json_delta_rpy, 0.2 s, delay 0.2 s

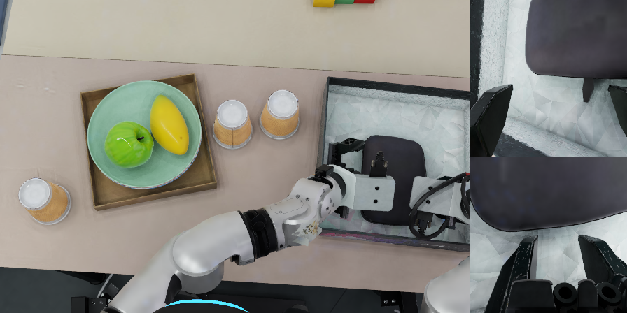R 307 -338 27, 33 23 -92, 94 -11 31, 34. L 338 -204 52, 51 -52 -68, -81 -2 -59, 79. Camera 76 -23 911, 30 2 -95, 6 -100 0

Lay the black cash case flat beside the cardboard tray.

{"right": {"position": {"x": 0.6, "y": 5.2, "z": -0.5}, "rotation": {"roll": 0.1, "pitch": 0.1, "yaw": 0.2}}, "left": {"position": {"x": -1.1, "y": -1.0, "z": 0.0}, "rotation": {"roll": -0.2, "pitch": 0.1, "yaw": 0.0}, "grip": 0.98}}
